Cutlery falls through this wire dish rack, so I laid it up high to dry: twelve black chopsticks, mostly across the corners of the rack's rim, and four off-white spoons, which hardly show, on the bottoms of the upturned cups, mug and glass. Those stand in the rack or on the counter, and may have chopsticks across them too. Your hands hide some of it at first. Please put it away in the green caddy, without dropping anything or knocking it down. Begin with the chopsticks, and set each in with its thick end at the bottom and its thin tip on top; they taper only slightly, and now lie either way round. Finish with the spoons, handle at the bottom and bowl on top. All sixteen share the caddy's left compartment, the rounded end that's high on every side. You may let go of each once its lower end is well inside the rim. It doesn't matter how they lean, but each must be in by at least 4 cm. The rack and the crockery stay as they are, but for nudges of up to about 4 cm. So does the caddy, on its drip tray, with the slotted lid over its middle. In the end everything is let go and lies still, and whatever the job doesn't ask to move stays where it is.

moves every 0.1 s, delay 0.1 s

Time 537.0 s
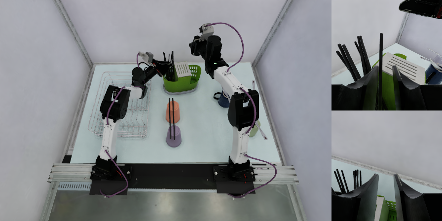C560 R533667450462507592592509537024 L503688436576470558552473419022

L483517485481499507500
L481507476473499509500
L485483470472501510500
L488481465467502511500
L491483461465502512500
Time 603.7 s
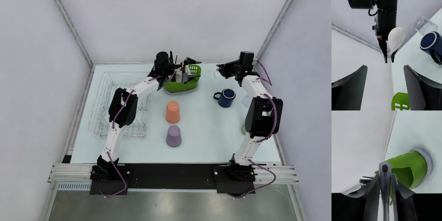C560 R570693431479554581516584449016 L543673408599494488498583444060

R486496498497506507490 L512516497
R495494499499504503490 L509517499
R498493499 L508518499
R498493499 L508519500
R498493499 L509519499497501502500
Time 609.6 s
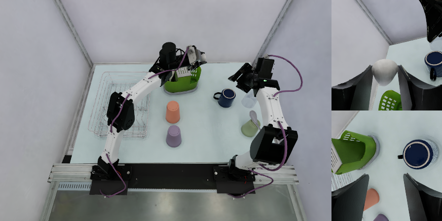C560 R585685399490563577576555465056 L546656412597495524523552418039

R544519423487454450500 L413508537455452486490
R543521425485455453500 L414520533460452486490
R537527432483460463500 L428526523468458489490
R530533440481466471500 L440523516476465490490
R519537457481475484500 L460521512484475493490
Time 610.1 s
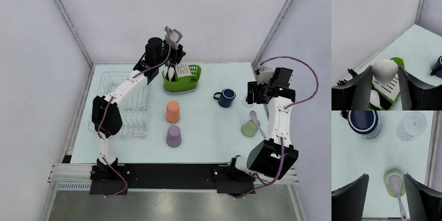C560 R606690373500577564599492510057 L516656424566510575575506434039

R511539471481482493500 L473521510489483496490
R504532483485489499500 L483515508493490498490
R502528488488494502500 L489510506496494498490
R499519489492498503500 L492507505497497498490
R498512488494499503500 L493506505498498498490
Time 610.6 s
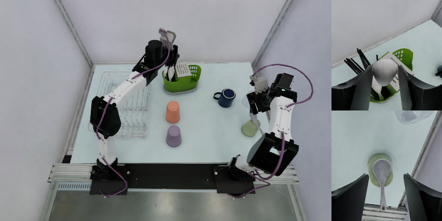C560 R611699366497586551594485530057 L510662426553518583585497447039

R497509489495500503500 L493506504
R497509489495501503500 L494506504
R497509489495501503500 L494505504
R497509489495501503500 L494504504
R497508490496501503500 L495503504
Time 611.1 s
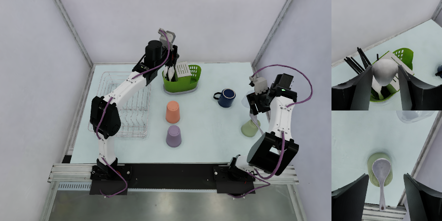C560 R611700366497587549594486532057 L509663427552518583585496448039

R498506493497501503500 L497502503
R498503497
L502498500
R498500501 L502498500
R498499501 L502498500
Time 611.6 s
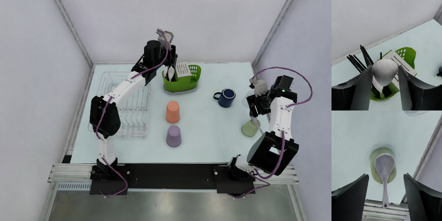C560 R611702363496589546594489531057 L507664427551519584586495449039

R498499502 L502499500
R499499501
R499499502
hold
hold
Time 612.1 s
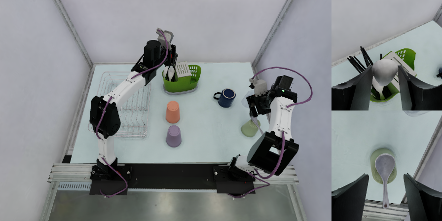C560 R610702363495589546594489531057 L507663428551518584586495449039

hold
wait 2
R501501503499500500500 L504511498498501502490
R501504505 L508521497496501503490
R501513506495499502500 L510533500494501504490
R502519506493499503500 L510541504493501505490
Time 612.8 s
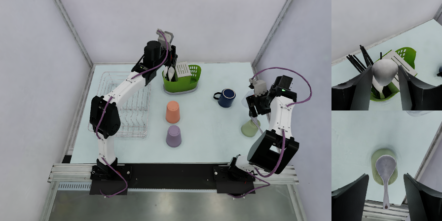C560 R610704363494589544594491532057 L507665428551519584586495449039

R502521506492500503500 L510551508492501506490
R501520505493500503500 L510557508491501506490
R501512504496500502500 L509554507491501506490
R501508503497500501500 L508549506492500506490
R501503504 L506537504494500505490
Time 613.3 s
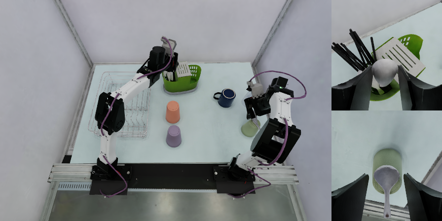C560 R610713364488593534595500532057 L510682430550531581586494449039

R501500504 L505525502496500503490
R501497504 L503512500
R501496504 L503506499
R501496504 L503505499
R501496504 L503505499
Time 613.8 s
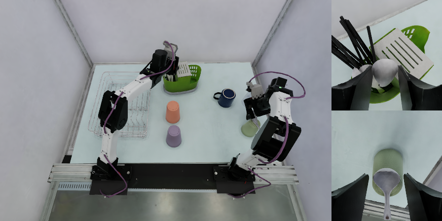C560 R610714364487594532595502532057 L510689431549535580586494449039

R502496503 L503505499
R502497503 L503504499
R501498502 L503504499
L502503499
hold
hold
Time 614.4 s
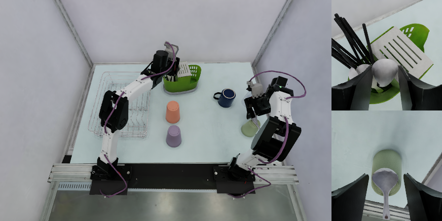C560 R611713364488594533595501532057 L511691431550536579586494449039

L498498501
L498498500
L499498500
hold
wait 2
L499498500
